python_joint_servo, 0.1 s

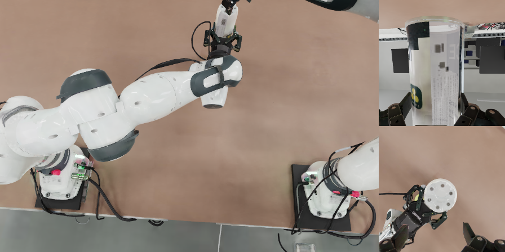R joints 19 16 24 -84 -6 101 1, 500 -106 377, 1 3 -100, 69 -73 -1, 85. L joints -95 51 40 -94 95 131 34, 539 -78 235, 100 -10 0, 10 100 1, 75. Camera -160 24 1071, 31 1 -95, 7 -100 1
right.servo_j([0.325, 0.286, 0.425, -1.460, -0.101, 1.758, 0.023])
right.gripper.move(0.085)
left.servo_j([-1.649, 0.887, 0.692, -1.648, 1.655, 2.289, 0.594])
left.gripper.move(0.075)

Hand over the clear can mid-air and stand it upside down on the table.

right.servo_j([0.351, 0.371, 0.415, -1.353, -0.148, 1.709, 0.043])
left.servo_j([-1.650, 0.898, 0.705, -1.649, 1.728, 2.331, 0.535])
left.gripper.move(0.034)
